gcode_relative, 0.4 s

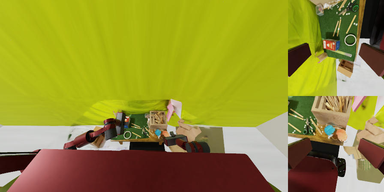R 369 -228 214, 52 9 -85, 18 -98 0, 92. L 449 174 275, 42 -10 -90, -91 0 -42, 91. Base. Camera 91 -1 965, 73 1 -68, 2 -100 1

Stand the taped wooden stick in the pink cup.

M100 (base) 19.3 -1.1 0.0
